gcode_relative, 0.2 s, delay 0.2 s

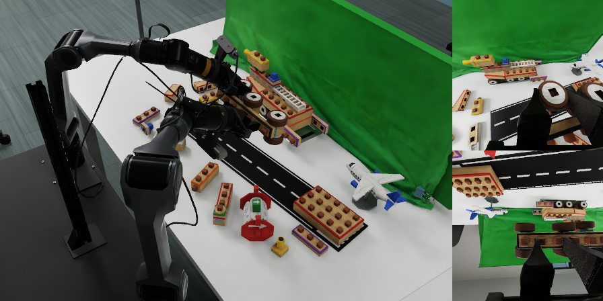R 377 -69 233, 86 5 -51, -6 100 0, 45. L 440 54 249, 78 -15 -61, -18 -98 2, 51. Camera -192 -832 994, 41 62 -67, 84 -55 0

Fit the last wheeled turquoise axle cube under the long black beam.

T1 G91 G1 X0.0 Y0.0 Z0.0 A0.0 B0.0 C0.0 S0.0
T2 G91 G1 X0.1 Y-0.3 Z-0.4 A-0.1 B0.0 C0.3 S10.4
